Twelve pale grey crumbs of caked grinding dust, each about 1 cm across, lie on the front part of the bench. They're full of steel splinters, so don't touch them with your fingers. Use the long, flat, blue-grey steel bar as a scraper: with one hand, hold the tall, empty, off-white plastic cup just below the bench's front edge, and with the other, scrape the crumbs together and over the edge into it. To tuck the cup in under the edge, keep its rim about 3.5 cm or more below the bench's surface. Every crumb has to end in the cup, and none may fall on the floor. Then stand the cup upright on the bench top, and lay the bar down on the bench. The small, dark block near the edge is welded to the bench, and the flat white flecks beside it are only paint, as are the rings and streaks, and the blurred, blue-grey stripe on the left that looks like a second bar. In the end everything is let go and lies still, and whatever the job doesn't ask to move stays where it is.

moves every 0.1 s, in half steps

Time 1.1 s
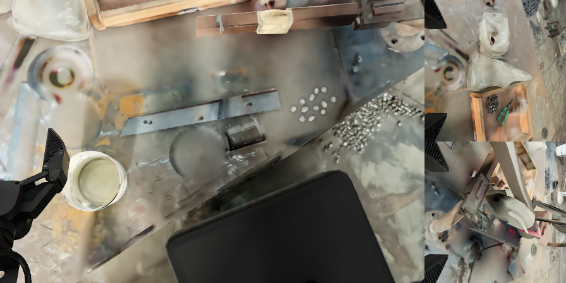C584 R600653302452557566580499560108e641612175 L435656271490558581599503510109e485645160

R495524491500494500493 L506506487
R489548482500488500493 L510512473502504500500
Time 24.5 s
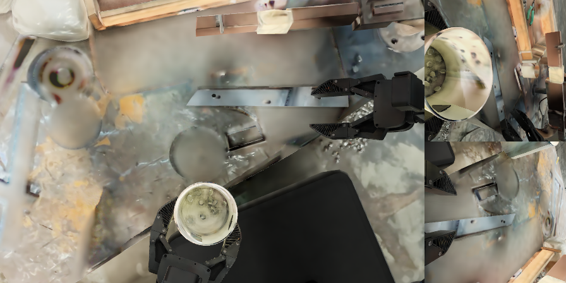C584 R547701284423563506508500600053e649633216 L501697244529548583595499468094e434607158

L415498618506496503490
L431512592504496503490
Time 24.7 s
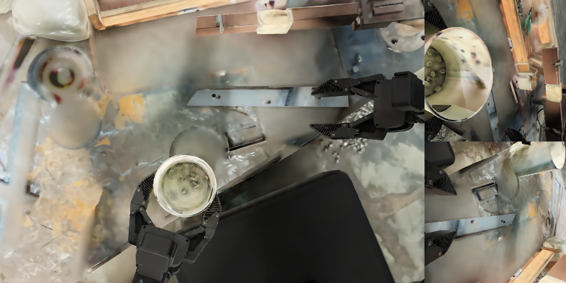C584 R547701284423563506508500600053e650633216 L492698257528548583595499469094e433607161

L453526566
L475530532
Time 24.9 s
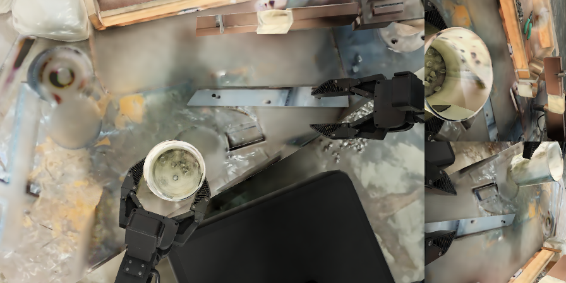C584 R547701284423563506508500600053e650633216 L489700261528548583595499469094e433609162

L487522516
L497510508
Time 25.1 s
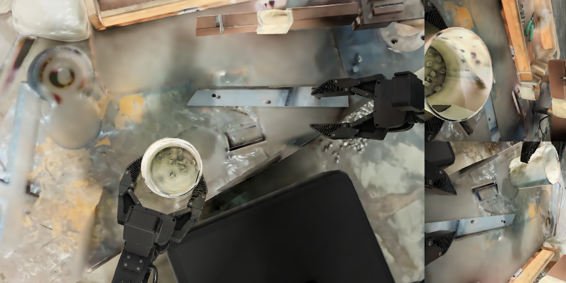C584 R547701284423563506508500600053e650633216 L487703262527548584595500469094e434612163

L497502506
L495502503
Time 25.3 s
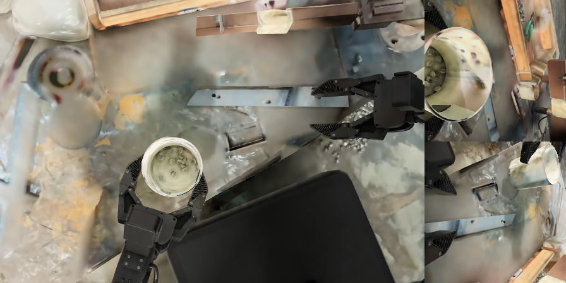C584 R547701284423563506508500600053e650633216 L488703263527547584595500469094e435612163

L495502503
L497502504
L497502504
L498500502
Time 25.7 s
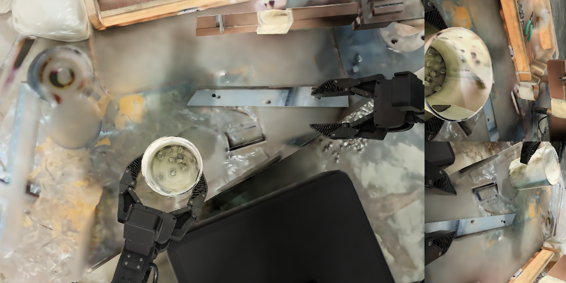C584 R547701284423563506508500600053e650633216 L487703263527547584595500469094e435612163

hold
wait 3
L498500500500500500516
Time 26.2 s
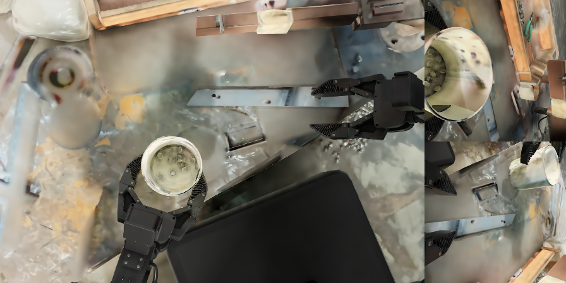C584 R547701284423563506508500600053e650633216 L487703263527547584595500469094e435612163

L498500500500500500516
L500500500500500500514
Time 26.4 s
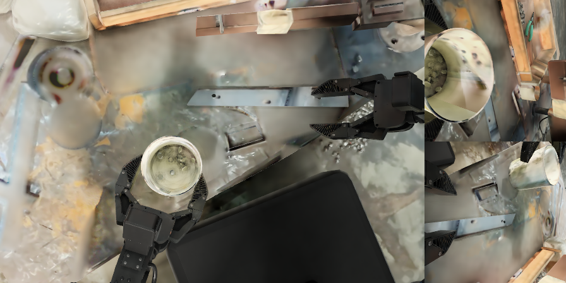C584 R547701284423563506508500600053e650633216 L487703263527547584595500469104e435612163

L502498500502500500508
hold
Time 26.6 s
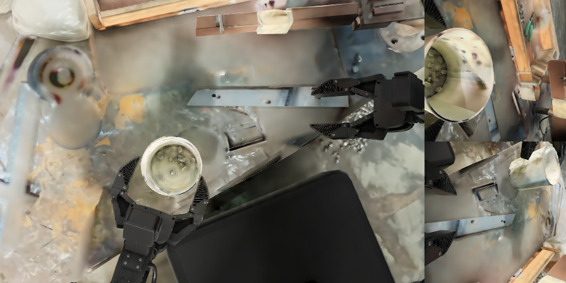C584 R547701284423563506508500600053e650633216 L487703263527547584595501469109e435612163

hold
hold
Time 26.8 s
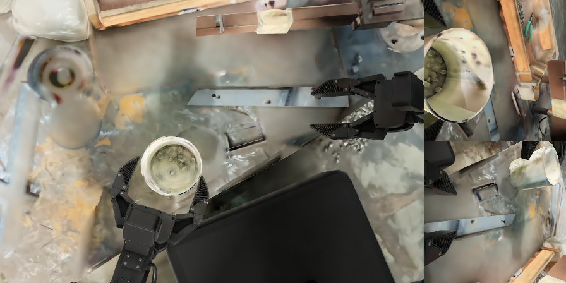C584 R547701284423563506508500600053e650633216 L487703263527547584595501469109e435612163

hold
L494498475
L485496451
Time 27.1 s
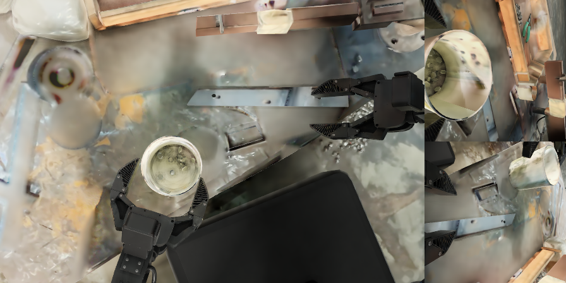C584 R547701284423563506508500600053e650633216 L486702261527546585595501469109e434611162

L475488415
L470476394
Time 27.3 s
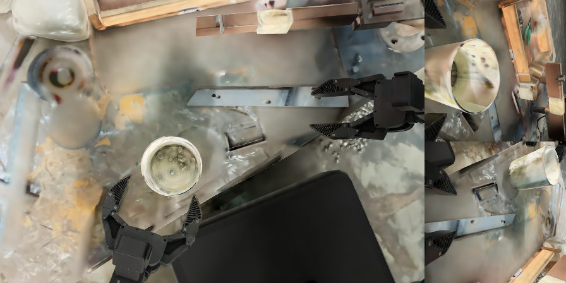C584 R547701284423563506508500600053e650633216 L484700255526546585595501470109e433607161

L475474403
L483476425
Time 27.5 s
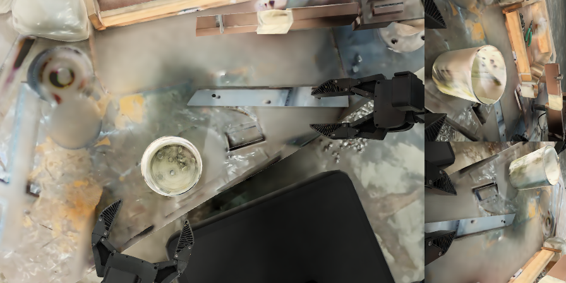C584 R547701284423563506508500600053e650633216 L480697244526546585595501470109e430600161

L494484461
L501496482
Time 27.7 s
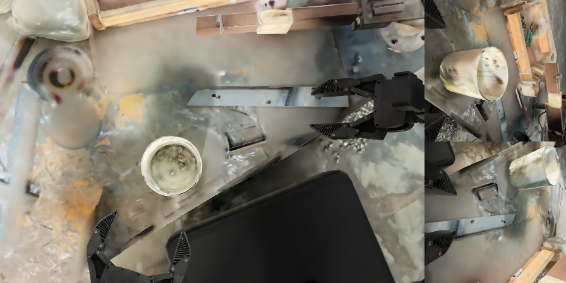C584 R547701284423563506508500600053e650633216 L479696241526547584595501469109e429597161

L503498496
hold
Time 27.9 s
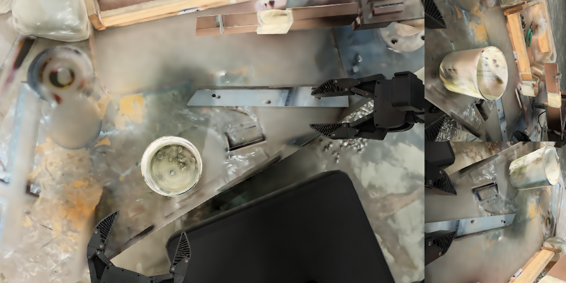C584 R547701284423563506508500600053e650633216 L480695241527547584595501469109e429597161

hold
hold
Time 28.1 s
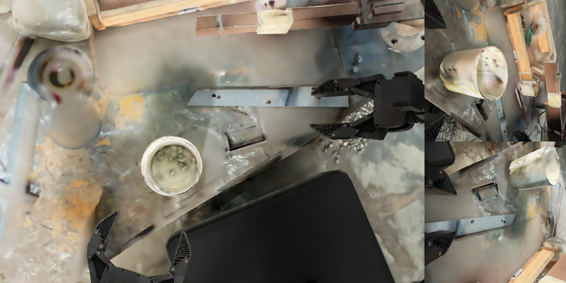C584 R547701284423563506508500600053e650633216 L480695240527547584595501469109e429597161

hold
hold
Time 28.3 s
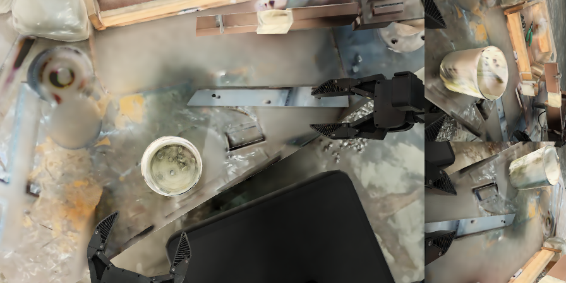C584 R547701284423563506508500600053e650633216 L480695240527547584595501469109e429597161

hold
hold
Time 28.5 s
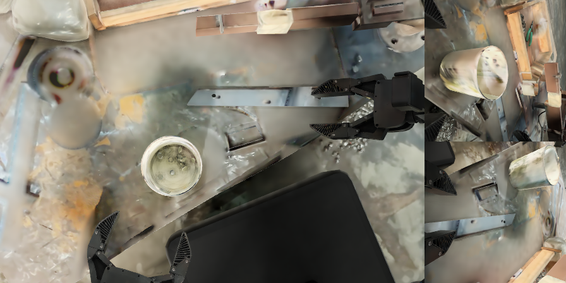C584 R547701284423563506508500600053e650633216 L480695240527547584595501469109e429597161

hold
hold
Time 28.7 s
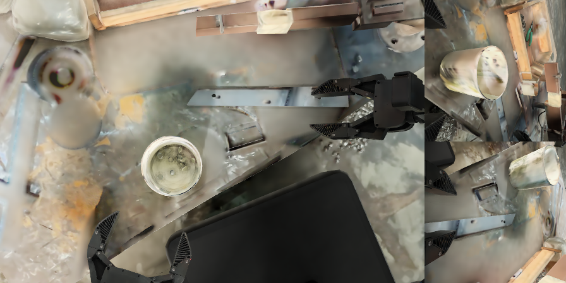C584 R547701284423563506508500600053e650633216 L480695240527547584595501469109e429597161

hold
hold
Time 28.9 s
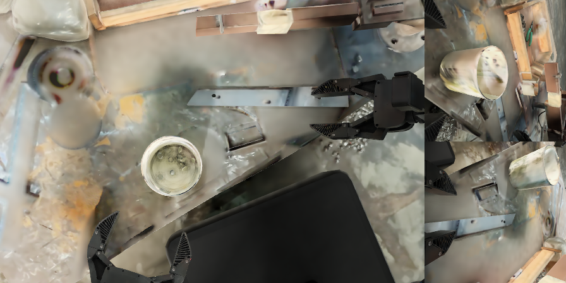C584 R547701284423563506508500600053e650633216 L480695240527547584595501469109e429597161

done
